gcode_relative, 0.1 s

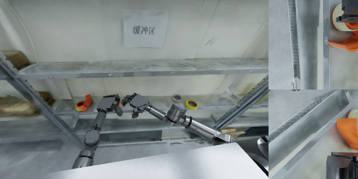R 478 -46 137, 10 26 -96, -95 -26 -17, 95, tips -59 -41 149, -90 -152 147, -64 -168 144, -6 -90 64. L 504 60 137, -5 -40 -91, 96 24 -15, 110, tips -60 55 144, -86 178 129, -65 205 126, -11 105 32. Base. Head -8 40. Camera 53 -6 692, 76 -11 -64, -14 -99 1

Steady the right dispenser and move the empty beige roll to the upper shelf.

T1 G91 G1 X0.0 Y0.0 Z0.0 A0.0 B0.0 C0.0 S96.4
T2 G91 G1 X0.0 Y0.0 Z0.0 A0.0 B0.0 C0.0 S112.0
M100 (base) 4.7 2.0 0.1
